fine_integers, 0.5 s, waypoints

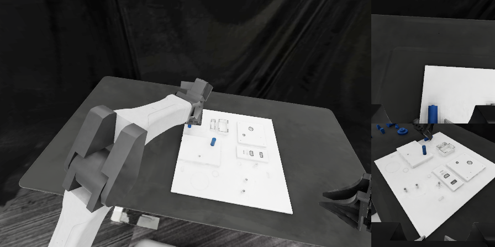R 287 -334 116, 48 64 -59, 79 -61 -2, 30. L 547 60 22, 65 5 -76, 7 -100 0, 39. Camera 128 34 548, 61 6 -79, 17 -98 5
28705,-33436,11614,-22393,-10782,-11163,2981,54699,6039,2162,-29205,-1005,-10833,3880

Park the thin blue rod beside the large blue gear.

28705,-33442,11635,-22398,-10797,-11171,2978,55074,5927,2142,-29124,-957,-11100,3968
